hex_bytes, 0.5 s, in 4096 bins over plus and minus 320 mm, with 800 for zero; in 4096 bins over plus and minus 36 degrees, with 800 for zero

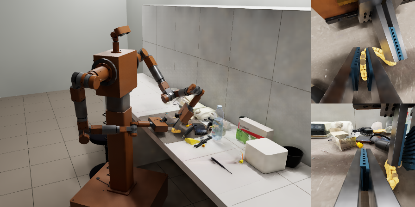R 121 811 1789, 93 18 32, 33 0 -94, 0. L 136 803 1748, -56 83 -2, -3 0 100, 7. Camera 849, 0 34 94, 100 0 0

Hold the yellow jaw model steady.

7D27F3800800800800FFF7F67FD814800800800FC4
